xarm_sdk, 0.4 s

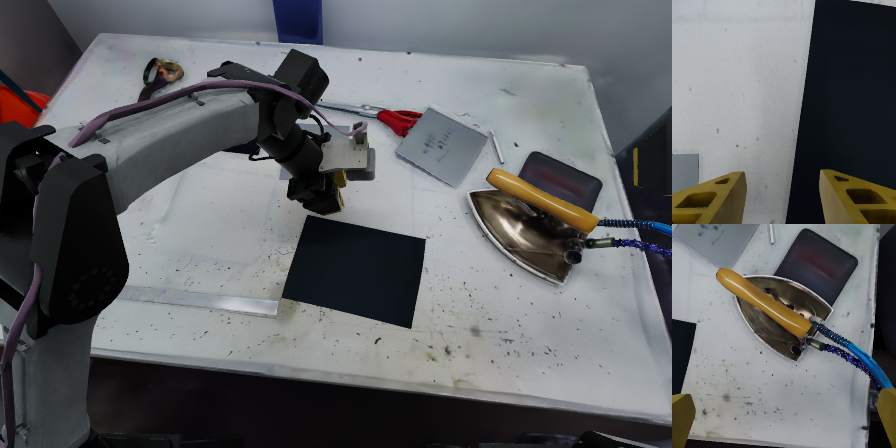R 277 -352 308, 46 1 -89, 1 -100 0, 94. L 393 -5 79, -3 -53 -85, -100 5 1, 38. Camera 51 -10 600, 48 1 -88, 2 -100 0
right.set_servo_cartesian([276.6, -352.3, 308.0, -179.9, -27.5, 0.8])
right.set_gripper_position(850)
left.set_servo_cartesian([392.5, -5.2, 78.8, 179.5, -31.7, -92.4])
left.set_gripper_position(344)

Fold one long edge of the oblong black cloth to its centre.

left.set_servo_cartesian([386.0, -17.0, 64.1, 178.9, -34.2, -101.1])
left.set_gripper_position(340)
